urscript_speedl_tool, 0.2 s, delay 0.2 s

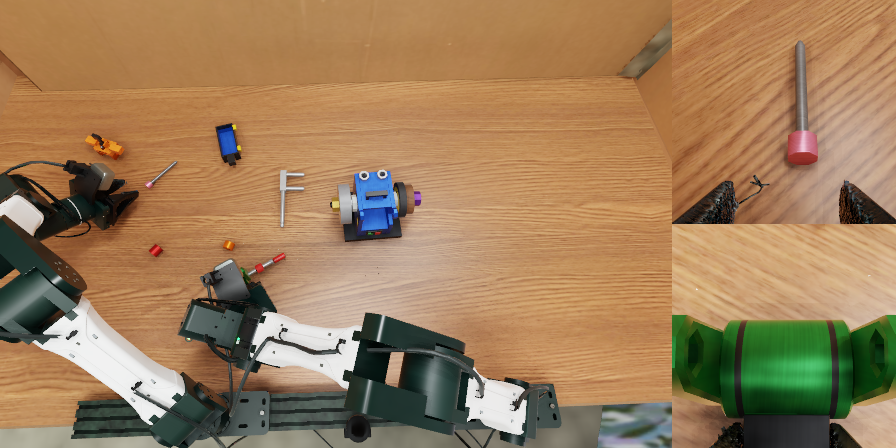R -183 767 149, -26 80 54, 87 -6 50, 26. L -451 747 372, 51 53 68, 78 5 -62, 37. Camera 785, 1 93 37, 100 -1 0

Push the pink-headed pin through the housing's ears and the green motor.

speedl(in_tool([0.000, 0.000, 0.000, 0.00, 0.00, 0.00]), a=5) # right
rq_move(255) # right
speedl(in_tool([0.003, -0.001, 0.033, 0.03, 0.00, 0.00]), a=5) # left
rq_move(150) # left
